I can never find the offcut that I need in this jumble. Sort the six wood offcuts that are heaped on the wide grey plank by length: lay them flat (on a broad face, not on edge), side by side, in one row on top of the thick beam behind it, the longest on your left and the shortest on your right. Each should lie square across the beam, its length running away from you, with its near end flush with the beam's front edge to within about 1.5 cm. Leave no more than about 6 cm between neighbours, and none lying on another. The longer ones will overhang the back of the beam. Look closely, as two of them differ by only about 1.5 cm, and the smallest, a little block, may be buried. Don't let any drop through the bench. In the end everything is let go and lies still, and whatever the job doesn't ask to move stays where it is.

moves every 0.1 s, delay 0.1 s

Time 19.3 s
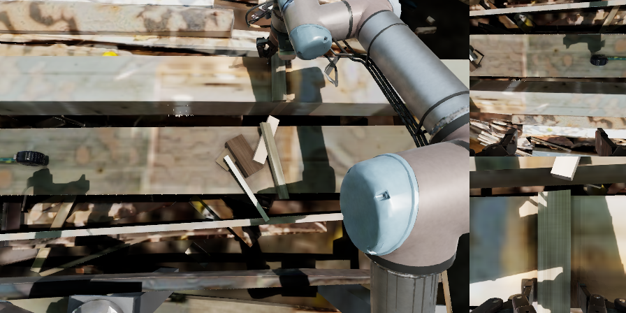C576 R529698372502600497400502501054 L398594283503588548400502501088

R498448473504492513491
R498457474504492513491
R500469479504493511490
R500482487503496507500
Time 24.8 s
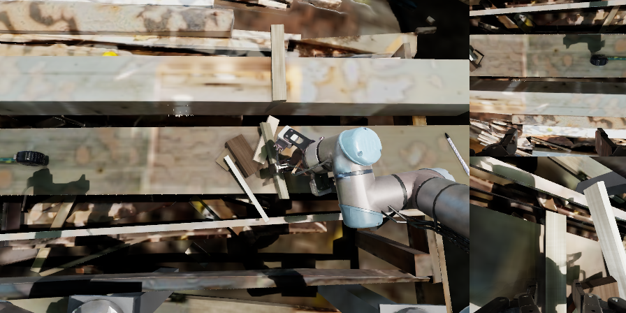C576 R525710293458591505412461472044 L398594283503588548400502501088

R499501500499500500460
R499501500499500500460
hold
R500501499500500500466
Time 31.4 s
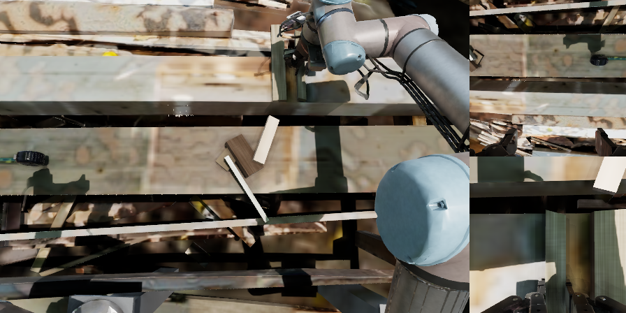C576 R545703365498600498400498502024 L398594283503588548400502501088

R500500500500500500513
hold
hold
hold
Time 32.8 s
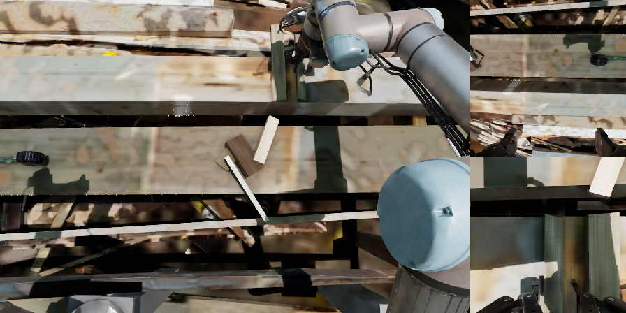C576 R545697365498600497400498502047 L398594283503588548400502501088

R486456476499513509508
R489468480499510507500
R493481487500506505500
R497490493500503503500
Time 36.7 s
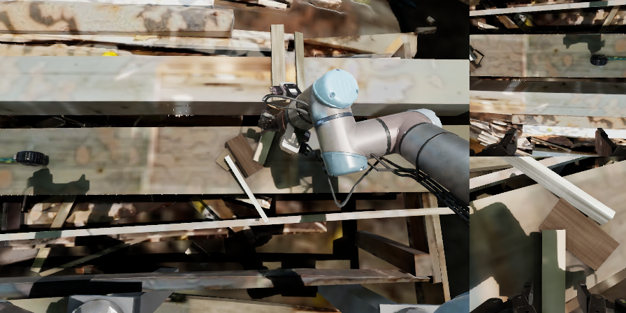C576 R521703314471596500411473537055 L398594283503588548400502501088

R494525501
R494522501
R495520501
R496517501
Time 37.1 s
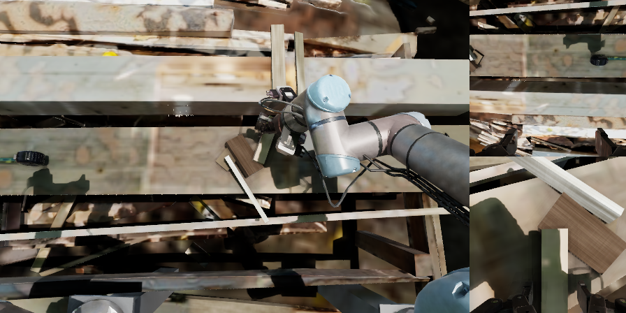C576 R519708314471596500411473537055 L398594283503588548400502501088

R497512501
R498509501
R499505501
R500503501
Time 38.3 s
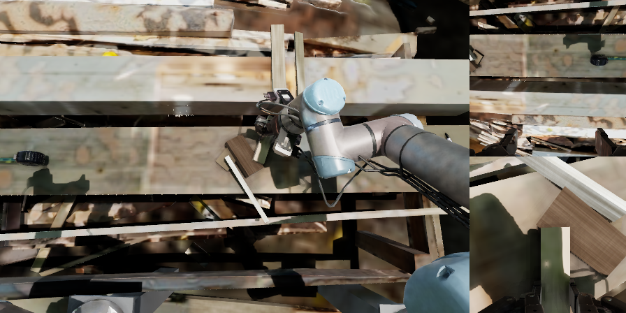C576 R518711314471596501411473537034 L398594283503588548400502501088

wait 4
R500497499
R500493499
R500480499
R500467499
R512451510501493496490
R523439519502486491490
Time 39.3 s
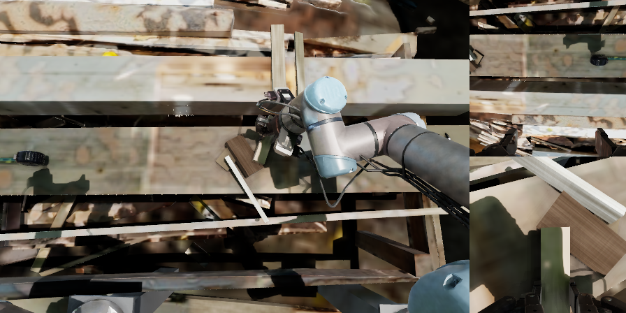C576 R519706314471596500411473537034 L398594283503588548400502501088

R523449519501487491490
R518462515501489493490
R511476509501494496490
R506486505501497498490
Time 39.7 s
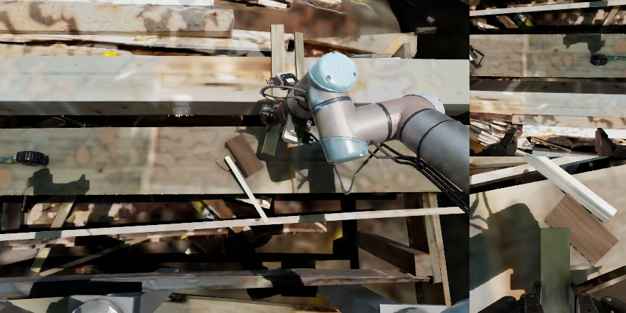C576 R524695318478598498406479527034 L398594283503588548400502501088

R503492503
R501495502
R500496501
R500498501
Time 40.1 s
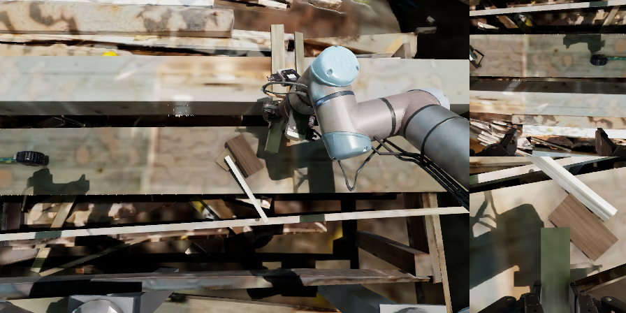C576 R524694319479598498405480525034 L398594283503588548400502501088

hold
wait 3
R506502507500499499490
R522504525501497497490
R547506550502493494490
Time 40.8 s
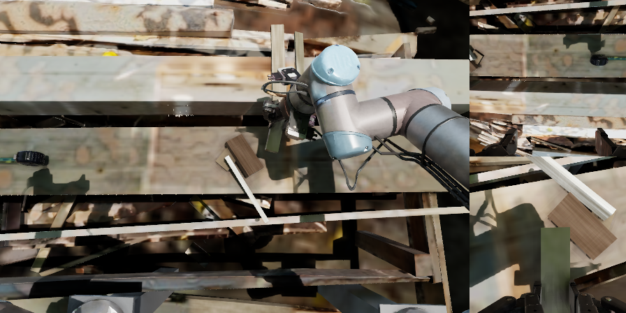C576 R525693320479598499405480525034 L398594283503588548400502501088

R576510575502489491490
R602512593503486488490
R587510576502488490490
R600511577501487489490
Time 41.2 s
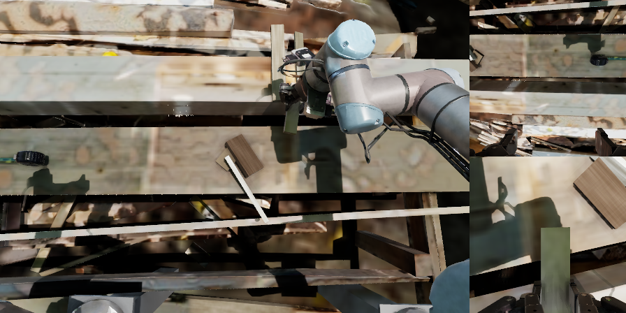C576 R543695338487599500402487516034 L398594283503588548400502501088

R605512572500487490490
R584510555499490492490
R583510549499490492490
R566508536499492494490
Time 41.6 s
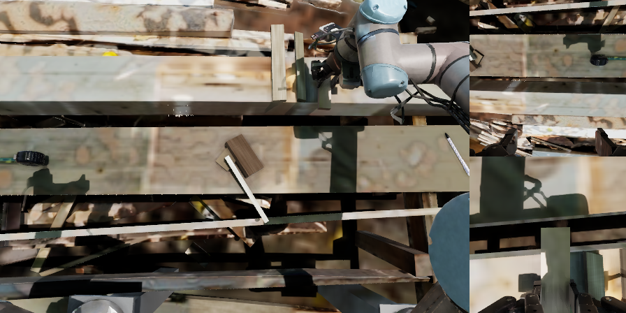C576 R567697355495600500400495506034 L398594283503588548400502501088

R547506524499494496490
R530505514499496497490
R516504507
R508503503
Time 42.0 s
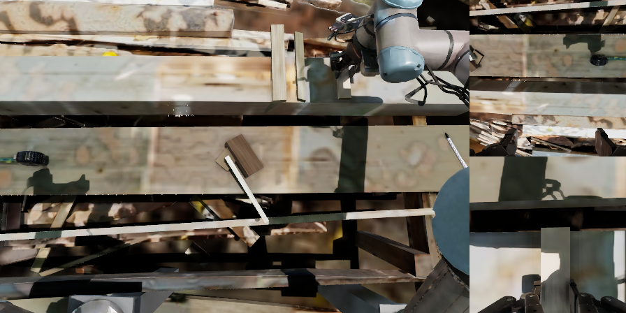C576 R576698360498600499400498502034 L398594283503588548400502501088

R504503501
R502503500
R501502499
hold
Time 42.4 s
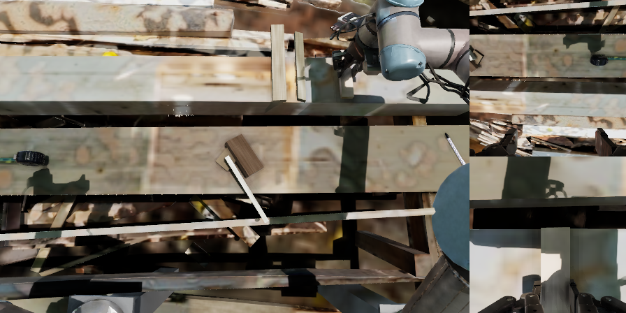C576 R577698360498600499400498501034 L398594283503588548400502501088

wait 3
R499506500
R499512500
R498518500
R498516500
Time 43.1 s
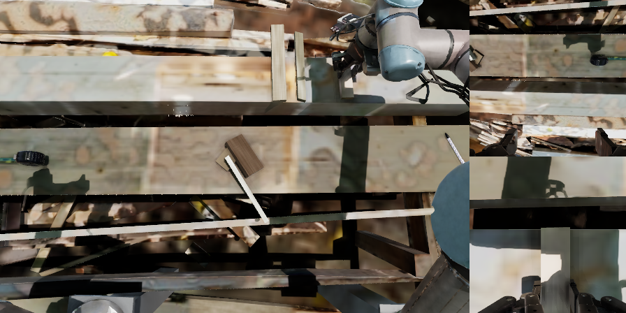C576 R577700360498600499400498501034 L398594283503588548400502501088

R499515500
R499512500
R499509500
R499507500
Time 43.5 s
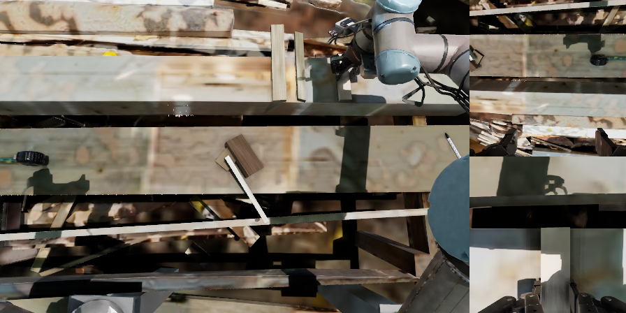C576 R577704360498600499400498501034 L398594283503588548400502501088

R499505500500500500514
R499503500500500500514
R499502500500500500514
R499501500500500500514
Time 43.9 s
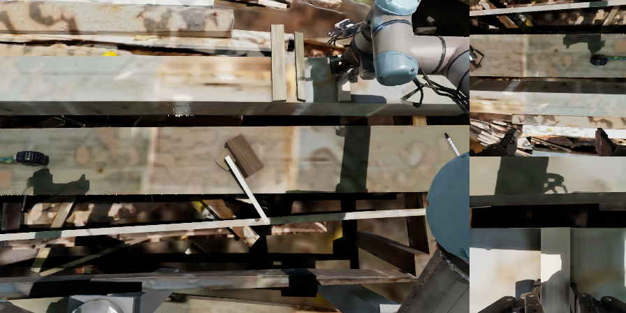C576 R577705360498600499400498501040 L398594283503588548400502501088

R499500500500500500514
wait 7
R500489500
R500478500
R500470501
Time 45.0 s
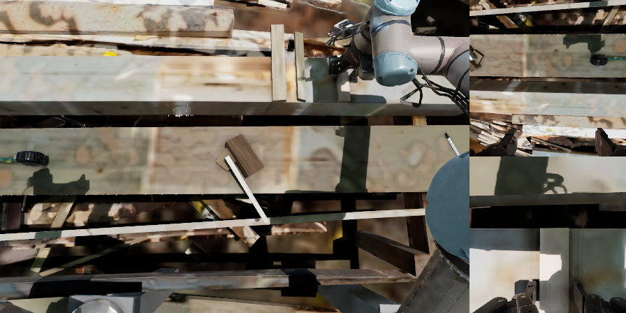C576 R577704360498600498400498502047 L398594283503588548400502501088

R500465502
R491456491504493500486
R482447481508485499486
R482456481507486499486
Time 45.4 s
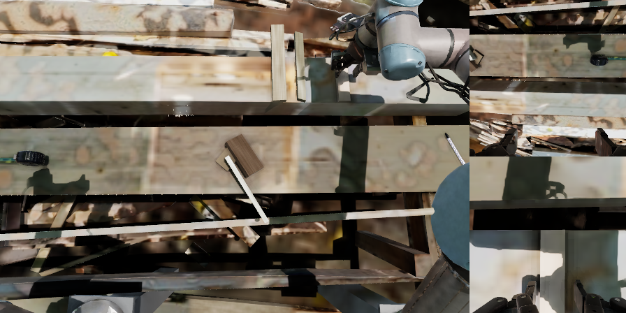C576 R576695359498600500400498499047 L398594283503588548400502501088

R486468484506488499490
R491481490504493499495
R496490495502496500500
R498494498
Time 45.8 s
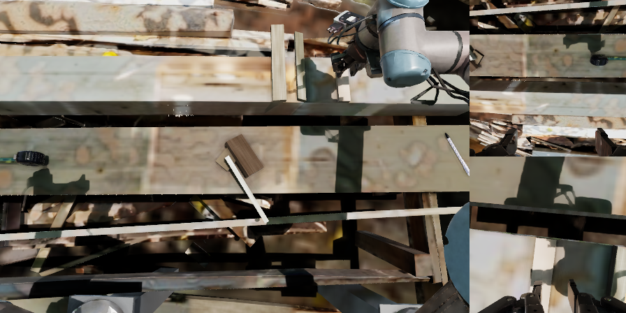C576 R573688355499600504401499489033 L398594283503588548400502501088

R499496499
R499497500
hold
hold
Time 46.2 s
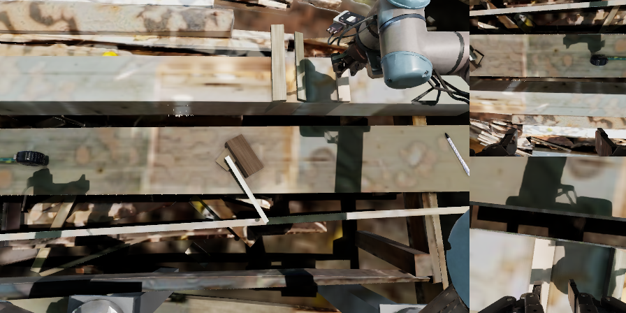C576 R572687355499600505401499488033 L398594283503588548400502501088

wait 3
R489503495501499499500
R458508478502495498500
R416515450504490497500
R375522413507484496500
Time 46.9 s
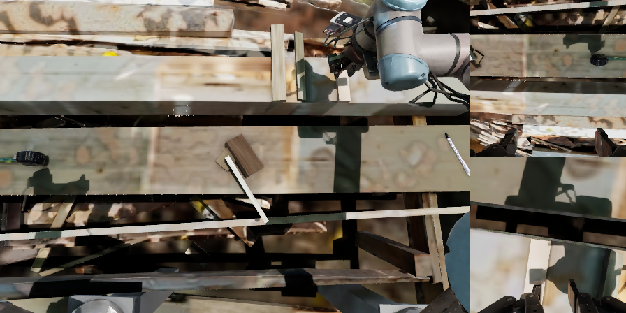C576 R566688352499600506401500486033 L398594283503588548400502501088

R392519422506485496500
R420514438505489497500
R410516414507486497500
R395519381509482498500
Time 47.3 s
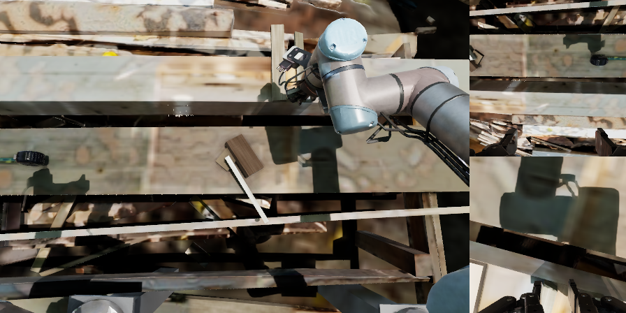C576 R541692335501599510403504475033 L398594283503588548400502501088

R411517394508484498500
R435512417506488499500
R436513399507486499500
R437513381508485500500
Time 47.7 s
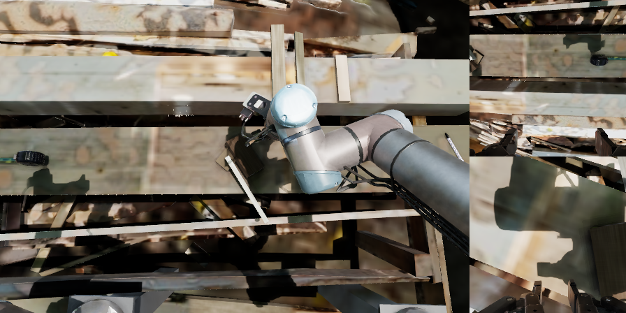C576 R520696310501599517407507463033 L398594283503588548400502501088

R449511398506487500500
R455510394507487500500
R469508414505489500500
R480505439504492500500
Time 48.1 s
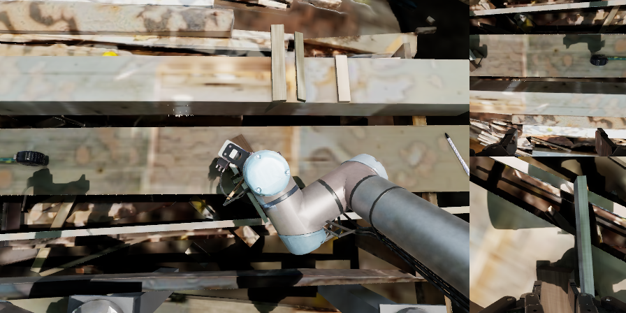C576 R507699285499597522412509453033 L398594283503588548400502501088

R489503461502495500500
R495502479
R498501490
R500501495
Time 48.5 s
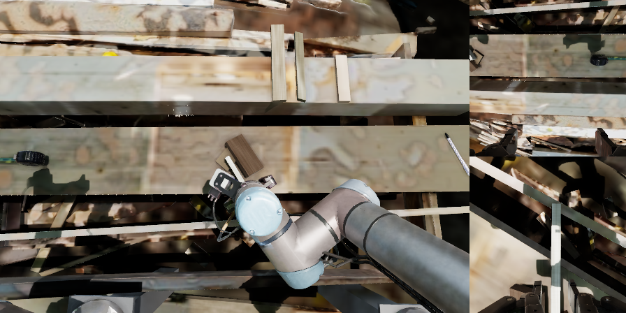C576 R504700275497597524414510449033 L398594283503588548400502501088

R500500498
hold
hold
hold
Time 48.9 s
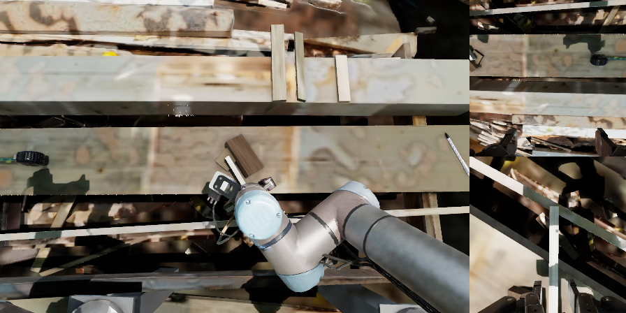C576 R504700275497597524414510449033 L398594283503588548400502501088

hold
R500506502
R500512503
R500518505
R500522506501500500500
R500524506
R500525506
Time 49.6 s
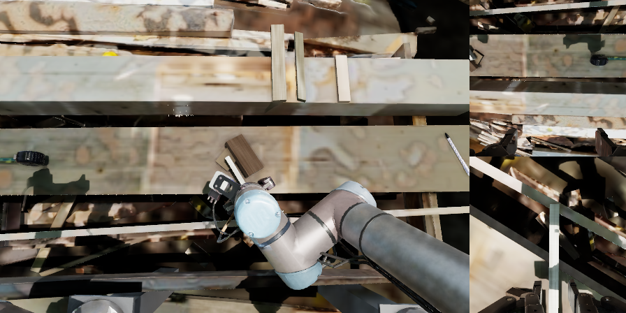C576 R504703276497597525414510449033 L398594283503588548400502501088

R501523506
R501520505
R501518504
R501513503
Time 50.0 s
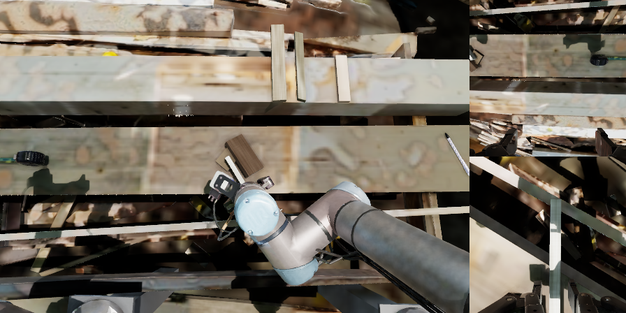C576 R504709277497597525414511449033 L398594283503588548400502501088

R500509502
R500505502
R500503501
R500501501500501500467
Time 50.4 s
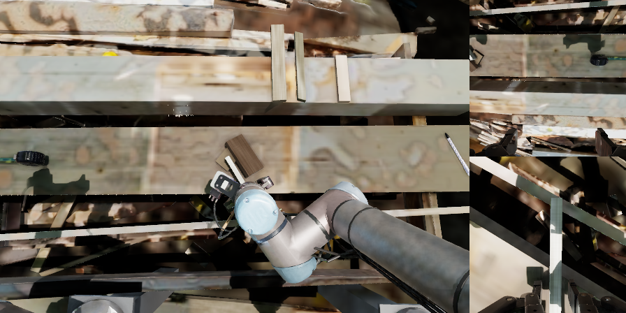C576 R504710277497597525414511449033 L398594283503588548400502501088

R500501501500501500467
R500501501500501500467
hold
R500500501500500500477
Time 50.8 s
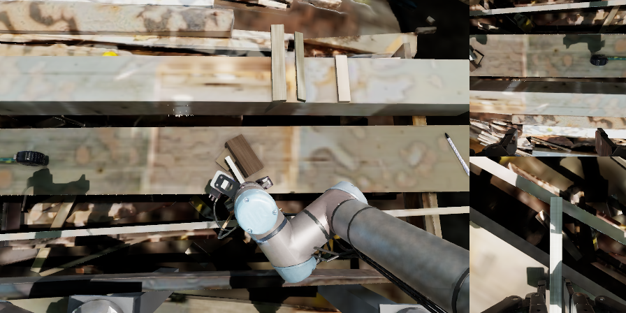C576 R504710278498597525414511450013 L398594283503588548400502501088

R500500500500500500488
R500500500500500500487
R500500500500500500487
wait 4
R500496500
R500493500
R500476500
R500460500
R500446500
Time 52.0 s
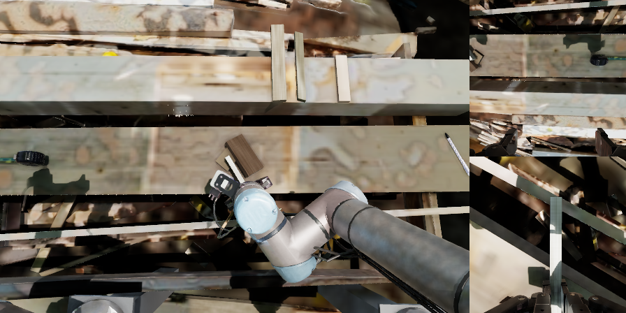C576 R504706278498597525414511450013 L398594283503588548400502501088

R500438500
R508432512496503507490
R515428523492507513490
R514444522493507513490
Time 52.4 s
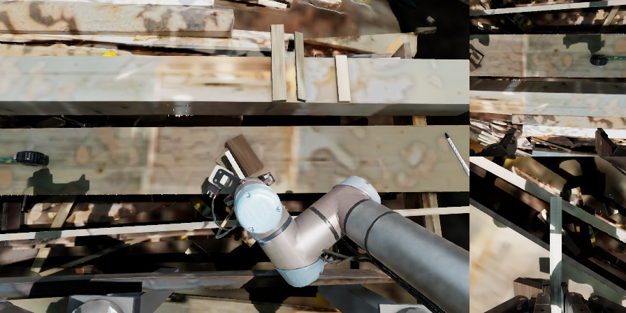C576 R504693279496597523413508451013 L398594283503588548400502501088

R511460517494506510490
R507476510497503506490
R503487505498502503490
R501493502
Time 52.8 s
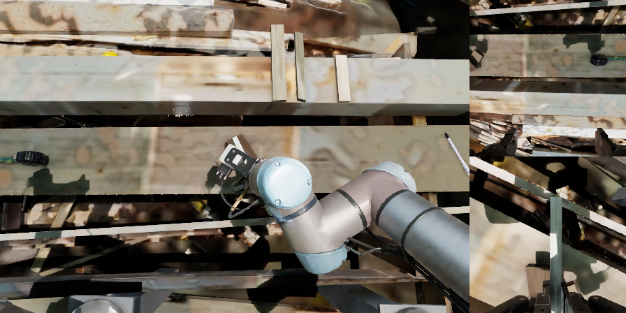C576 R507684283489598519410499456013 L398594283503588548400502501088

R500496501
R500497500
hold
hold
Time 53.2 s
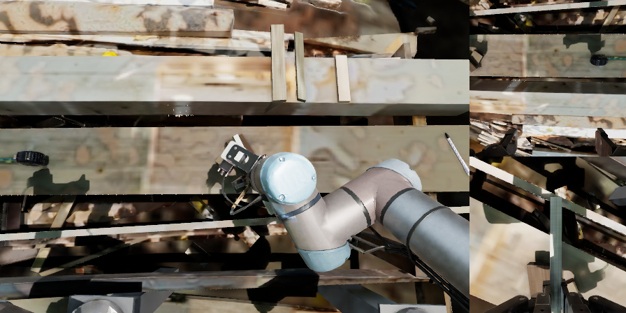C576 R507683284488598519410498456013 L398594283503588548400502501088

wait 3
R500503506499500501490
R502506525496502503490
R507511554490505507490
R517517588484509512490
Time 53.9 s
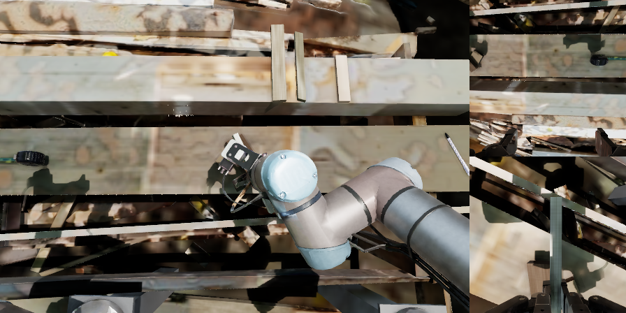C576 R508684289486598516410494458013 L398594283503588548400502501088

R532521620479513517490
R530518602483511515490
R547519619482514520490
R567520632482516524490
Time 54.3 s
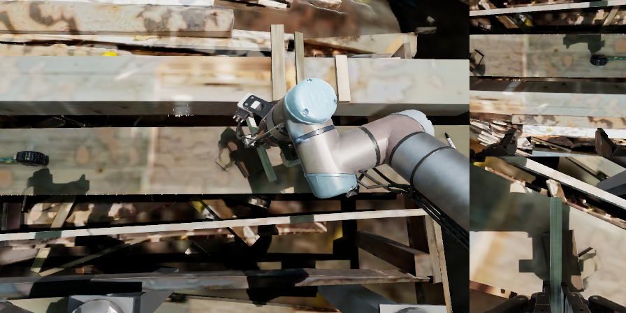C576 R513688312476597504408478467013 L398594283503588548400502501088

R559516607486514520490
R579517618486517524490
R562513585491513518490
R579513593491515521490
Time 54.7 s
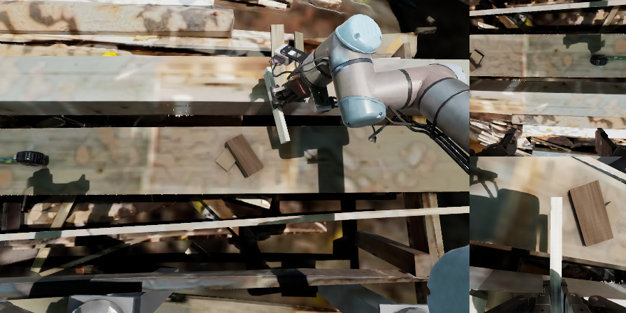C576 R529692340458591496411458483013 L398594283503588548400502501088

R590513594493516523490
R575510574495513518490
R576510568496513518490
R562508551497511514490
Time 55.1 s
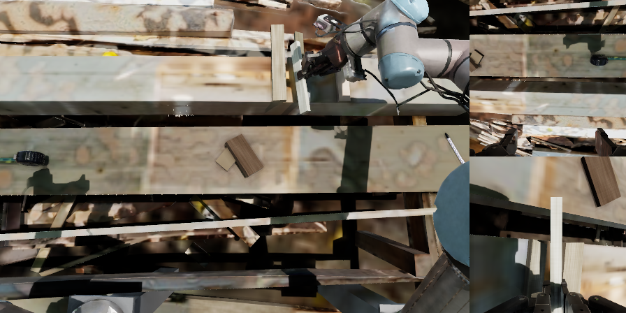C576 R547694360444583498417444496013 L398594283503588548400502501088

R545506535498508510490
R529504522499505506490
R516503511499503503490
R508502505
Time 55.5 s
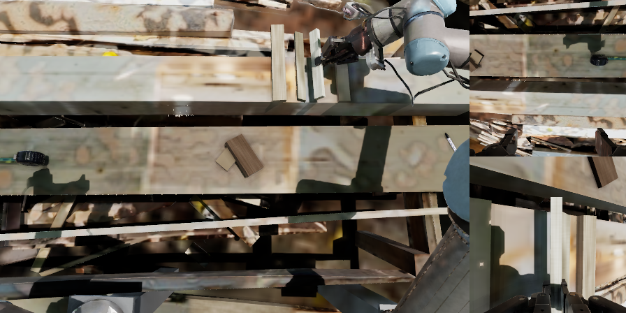C576 R558695368437578500422437501013 L398594283503588548400502501088

R504502502
R502502501
R501502501
hold
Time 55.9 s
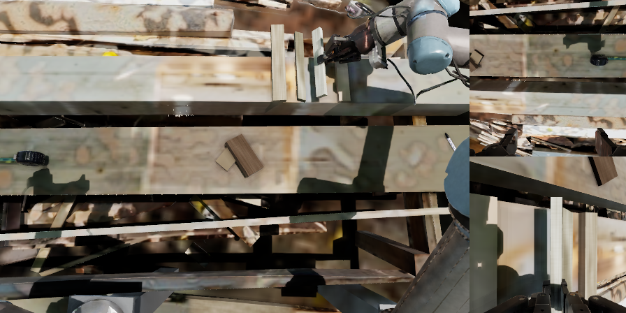C576 R559695369437578500422437502013 L398594283503588548400502501088

hold
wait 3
R499505499
R499511499
R499517499500500498490
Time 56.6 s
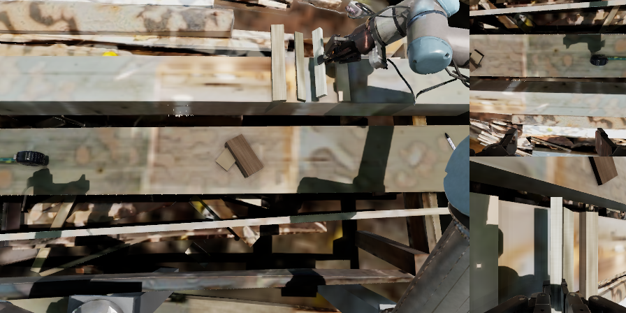C576 R559696369437578500422437502013 L398594283503588548400502501088

R499517499
R500516499
R499514499
R500510499
